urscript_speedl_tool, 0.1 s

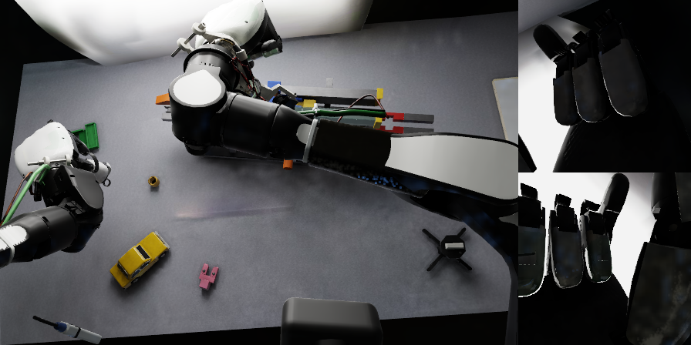R -84 610 342, -43 90 8, -10 4 -99, 27, tips 48 100 69, 50 48 74, 23 76 8, 36 74 -7, 49 74 -22. L -384 733 257, 35 77 53, -73 -12 67, 30, tips 27 -107 64, 26 -52 67, 13 -81 2, 28 -79 -10, 44 -78 -23. Camera 852, -10 95 29, 99 11 0

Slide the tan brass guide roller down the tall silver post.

speedl(in_tool([0.000, 0.000, 0.000, 0.00, 0.00, 0.00]), a=5) # right
rq_move(164) # right
set_thumb([0.000, 0.000, 0.000]) # right
set_index([0.000, 0.000, 0.000]) # right
set_middle([0.000, 0.000, 0.000]) # right
set_ring([0.000, 0.000, 0.000]) # right
set_little([0.000, 0.000, 0.000]) # right
speedl(in_tool([0.000, -0.073, 0.090, 0.29, -0.32, 0.13]), a=5) # left
rq_move(162) # left
set_thumb([0.000, 0.000, 0.000]) # left
set_index([0.000, 0.000, 0.000]) # left
set_middle([0.000, 0.000, 0.000]) # left
set_ring([0.000, 0.000, 0.000]) # left
set_little([0.000, 0.000, 0.000]) # left
